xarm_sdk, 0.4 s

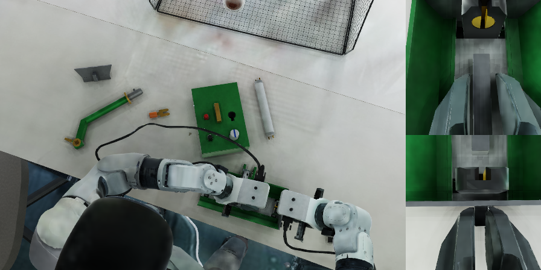R 210 -228 24, -2 50 -87, 100 4 0, 9. L 206 -158 24, 3 -72 -70, -100 -4 0, 18. Camera 83 -81 889, 26 10 -96, 33 -95 -1
right.set_servo_cartesian([210.3, -228.0, 24.0, 180.0, -29.9, 92.3])
right.set_gripper_position(92)
left.set_servo_cartesian([206.3, -157.6, 23.5, 179.7, -45.8, -87.4])
left.set_gripper_position(190)

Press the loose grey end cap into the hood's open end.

right.set_servo_cartesian([210.2, -228.1, 24.0, 179.9, -29.9, 92.3])
right.set_gripper_position(0)
left.set_servo_cartesian([205.9, -139.0, 52.7, 179.5, -45.8, -87.1])
left.set_gripper_position(183)
